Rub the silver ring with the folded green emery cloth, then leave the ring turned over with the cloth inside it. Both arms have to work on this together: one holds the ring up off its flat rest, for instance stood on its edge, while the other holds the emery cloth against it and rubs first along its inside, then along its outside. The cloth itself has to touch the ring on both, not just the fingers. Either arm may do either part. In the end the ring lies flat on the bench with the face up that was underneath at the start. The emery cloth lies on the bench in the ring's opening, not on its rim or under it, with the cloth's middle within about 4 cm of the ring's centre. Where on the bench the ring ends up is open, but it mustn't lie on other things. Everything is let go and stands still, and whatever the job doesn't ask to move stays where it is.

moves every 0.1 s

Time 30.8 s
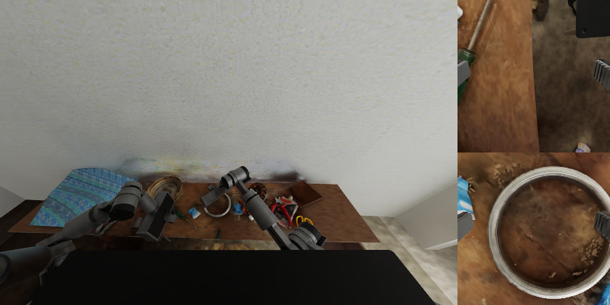C539 R477666351472590533576500565090e548610277 L436663310513599498493499400093e370614282 E500539

R496507492500495499491
R491515483499489500474
R487522474499485500477
R489524476500487500473
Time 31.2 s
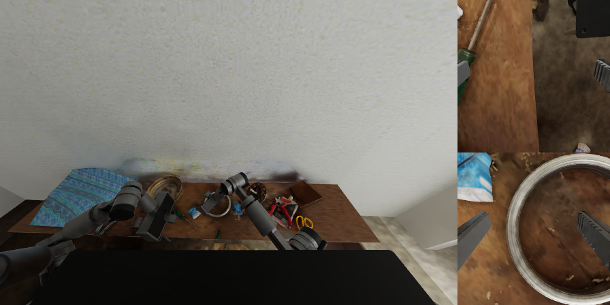C539 R473671344468591528566500575066e549612275 L436663310513599498493499400093e370614282 E500539

R491524480500489500481
R496521489499494500490
R499518496e506503502
R500515499e506503503
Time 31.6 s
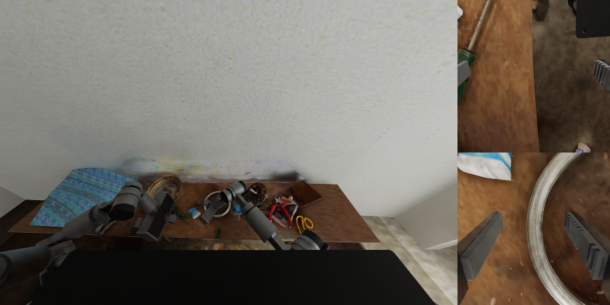C539 R471681338465591524558501582047e550615273 L436663310513599498493499400093e370614282 E500539

R500513501
R500509500
R500505500
R500502500500500500460
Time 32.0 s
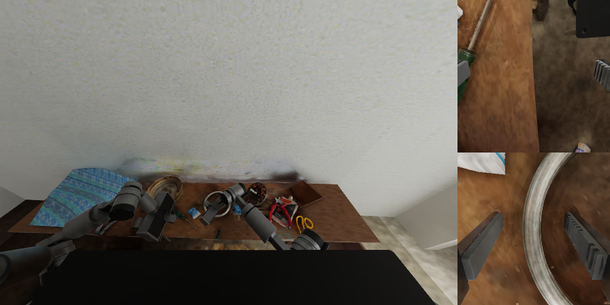C539 R471685339465591524558501581041e551615274 L436663310513599498493499400093e370614282 E500539

R500500500500500500460
R500500500500500500464
R500500500500500500477
R500500500500500500487
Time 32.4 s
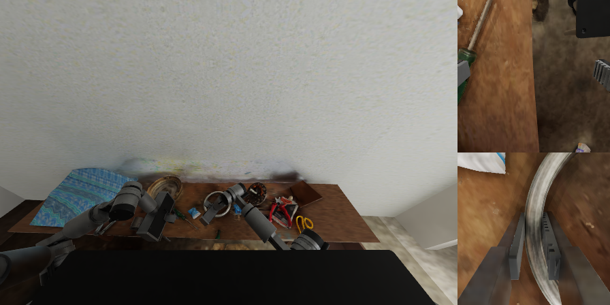C539 R471685339465591524558501581013e551615274 L436663310513599498493499400093e370614282 E500539

R500500500501500500488
R500500500501500500488
hold
hold
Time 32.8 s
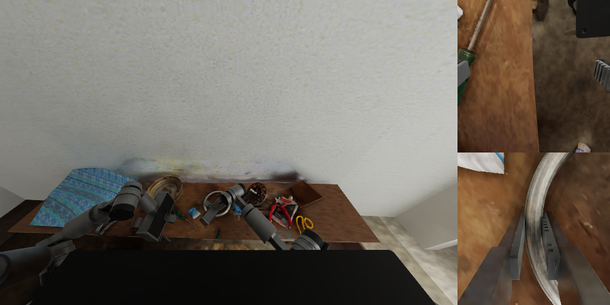C539 R471685339465591525558500581012e551615273 L436663310513599498493499400093e370614282 E500539

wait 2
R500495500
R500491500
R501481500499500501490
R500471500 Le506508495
